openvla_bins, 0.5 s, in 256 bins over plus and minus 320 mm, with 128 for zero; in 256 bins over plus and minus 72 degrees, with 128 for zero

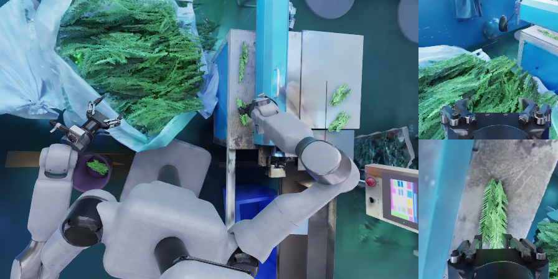R 168 -164 1133, -16 -24 96, -95 29 -8, 33. L -377 -144 890, 34 -70 63, 80 57 20, 88. Camera 1717, 18 5 -98

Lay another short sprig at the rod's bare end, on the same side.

131 129 109 127 128 130 0 128 128 128 128 128 128 255
